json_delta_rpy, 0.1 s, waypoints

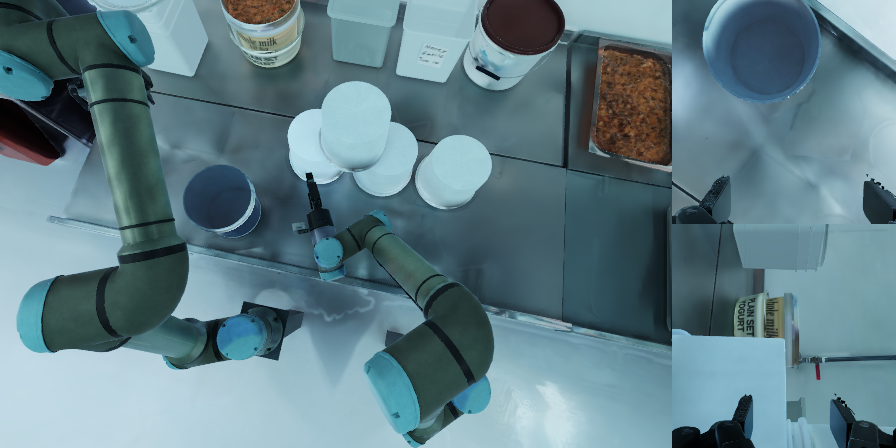R 496 234 175, 90 44 -2, 3 -2 100, 56. L 483 640 454, 0 0 -100, -59 81 0, 88. Camera 136 73 1110, 24 5 -97, 20 -98 0

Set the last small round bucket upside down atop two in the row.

{"right": {"position": {"x": -54.6, "y": 86.6, "z": -9.6}, "rotation": {"roll": 0.4, "pitch": -1.3, "yaw": 28.1}}, "left": {"position": {"x": 0.3, "y": -0.5, "z": 0.0}, "rotation": {"roll": 0.0, "pitch": 0.0, "yaw": 0.1}}}
